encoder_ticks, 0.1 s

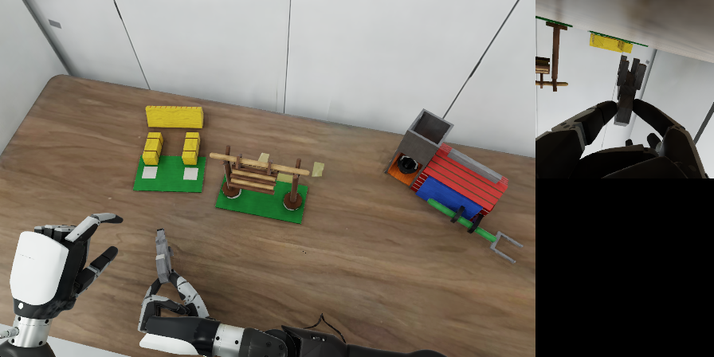R joints -38 -13 87 -4 -146 8 1, 298 174 70, 87 48 -2, -47 85 -23, 14, tips -7 138 176, -4 172 170, -12 129 110, -34 125 105, -51 127 109. L joints 24 21 4 -42 55 4 2, 327 247 165, 64 -48 -60, 64 -11 76, 47, tips 55 122 171, 51 190 164, 41 132 105, 62 129 97, 78 128 96. Camera 169 -42 764, 46 10 -88, 22 -98 0
1611,1896,3040,2000,388,2140,2059,14,-7,138,176,-4,172,170,-12,129,110,-34,125,105,-51,127,109,2321,2292,2093,1573,2678,2089,2068,47,55,122,171,51,190,164,41,132,105,62,129,97,78,128,96

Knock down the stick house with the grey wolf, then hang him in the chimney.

1583,1855,3025,1904,381,2064,2119,0,-7,138,176,-4,172,170,-12,129,110,-34,125,105,-51,127,109,2321,2292,2093,1573,2678,2089,2068,49,55,122,171,51,190,164,41,132,105,62,129,97,78,128,96
